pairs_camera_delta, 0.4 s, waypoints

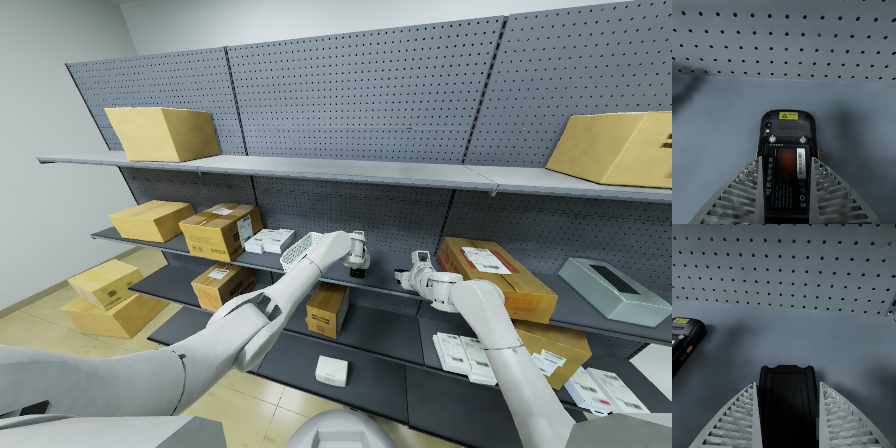R 284 211 779, 6 16 99, 100 4 -7, 55. L 104 176 859, 17 31 93, 98 9 -20, 43. Base. Camera 592, 0 -89 -46

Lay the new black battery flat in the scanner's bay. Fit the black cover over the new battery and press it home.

R: position x=+1 y=+0 z=+0 grip=-11 | L: position x=+5 y=+6 z=-1 rotation rx=+0.0 ry=+0.0 rz=+0.1 grip=-10 | base forward=+0 left=+0 turn_left=-0.1
